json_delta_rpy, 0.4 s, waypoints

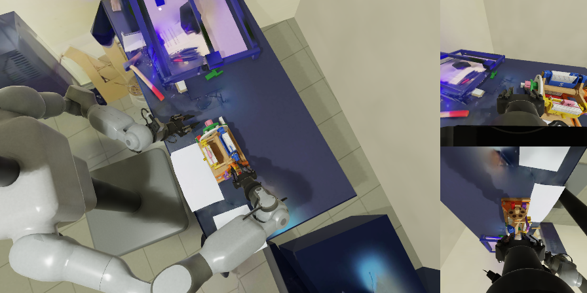R 592 -131 226, -7 71 -70, -99 -12 -2, 24. L 516 125 161, 79 21 -57, 28 -96 3, 37. Camera 461 -308 1344, 9 23 -97, 93 -36 0

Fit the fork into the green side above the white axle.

{"right": {"position": {"x": 0.1, "y": -0.1, "z": -0.2}}, "left": {"position": {"x": 60.4, "y": 121.0, "z": -73.9}, "rotation": {"roll": 4.3, "pitch": -4.6, "yaw": 13.8}}}
